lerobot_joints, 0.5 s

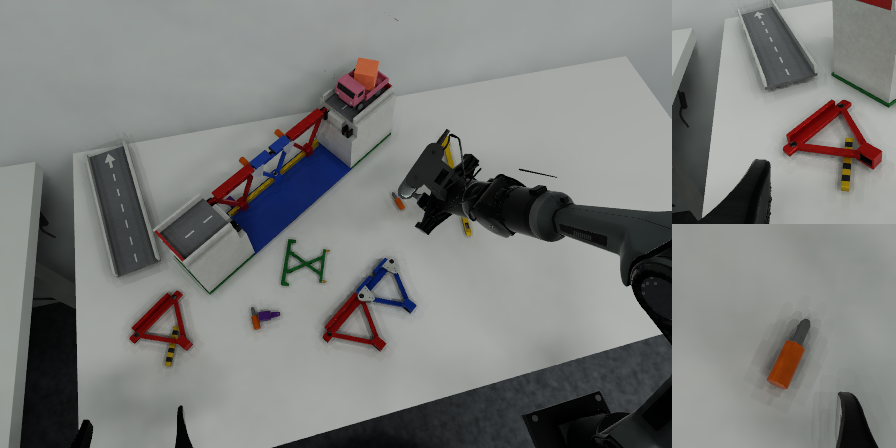R joints 13 110 -55 -27 0 -3, 439 -199 48, 62 15 -77, 58 -75 32, 31. L joints -2 0 2 -2 22 10, 174 285 144, 93 -5 -36, -11 -98 -16, 100. Camera 98 54 740, 41 -11 -90, -26 -97 0
{"right_j1.pos": 13.5, "right_j2.pos": 109.7, "right_j3.pos": -55.4, "right_j4.pos": -27.3, "right_j5.pos": 0.3, "right_j6.pos": -3.4, "right_grip.pos": 31, "left_j1.pos": -2.5, "left_j2.pos": -0.1, "left_j3.pos": 2.1, "left_j4.pos": -2.4, "left_j5.pos": 21.6, "left_j6.pos": 9.9, "left_grip.pos": 100}

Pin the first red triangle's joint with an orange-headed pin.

{"right_j1.pos": 9.8, "right_j2.pos": 108.1, "right_j3.pos": -49.6, "right_j4.pos": -40.9, "right_j5.pos": -13.3, "right_j6.pos": 25.4, "right_grip.pos": 32, "left_j1.pos": -2.5, "left_j2.pos": -0.1, "left_j3.pos": 2.1, "left_j4.pos": -2.4, "left_j5.pos": 21.6, "left_j6.pos": 9.9, "left_grip.pos": 100}
